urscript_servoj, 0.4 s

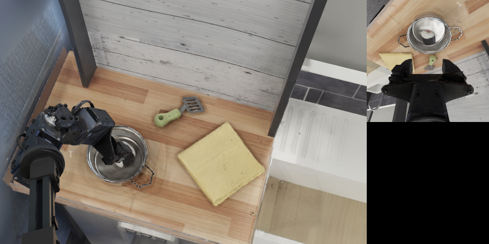R joints 33 -3 38 -37 48 90, 271 82 108, 40 -29 -87, 60 80 0, 55. Camera -4 -108 851, 40 12 -91, 28 -96 0
servoj([0.5714, -0.0539, 0.6601, -0.6443, 0.8450, 1.5745])
rq_move(4)

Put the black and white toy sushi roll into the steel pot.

halt
